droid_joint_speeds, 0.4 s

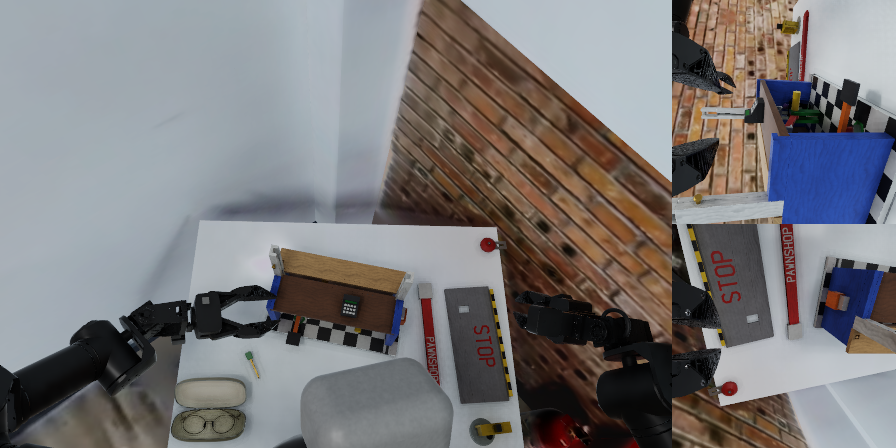R joints 48 -60 -47 -140 -1 27 65, 351 -353 228, 40 30 -86, 91 -14 38, 20. L joints -116 81 -160 -110 -121 32 33, 341 162 212, 19 -93 -31, 98 20 0, 47. Camera 75 47 1248, 41 -1 -91, 1 -100 2

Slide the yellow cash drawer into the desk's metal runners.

[0.00, 0.00, 0.00, 0.00, 0.00, 0.00, 0.00, 0.78, -0.14, 0.78, 0.17, -0.34, 0.15, -0.80, 0.11, 0.48]
